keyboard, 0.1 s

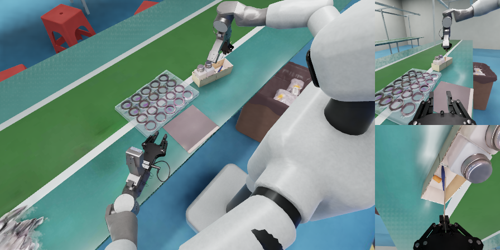R 203 696 893, 21 92 34, -85 -1 53, 1. L -98 649 358, 36 0 93, 93 -1 -36, 27. Camera 821, 0 85 53, 100 0 0

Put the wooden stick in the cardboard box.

R> a1 f10 w2 x1
